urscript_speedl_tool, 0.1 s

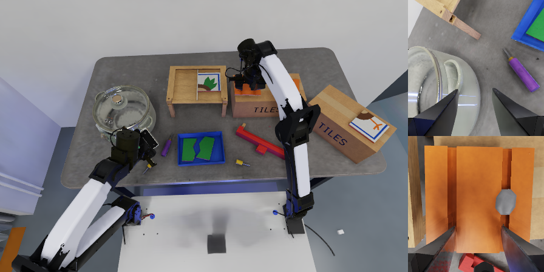R 168 687 589, 4 97 25, 100 -2 -5, 45. L -225 685 359, 9 65 76, 54 61 -58, 34. Camera 862, -2 88 47, 100 2 0

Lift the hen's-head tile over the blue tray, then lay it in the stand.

speedl(in_tool([-0.158, -0.196, -0.085, -0.06, 0.03, 0.31]), a=5) # right
rq_move(255) # right
speedl(in_tool([0.080, 0.136, 0.009, 0.15, 0.54, 1.25]), a=5) # left
rq_move(160) # left
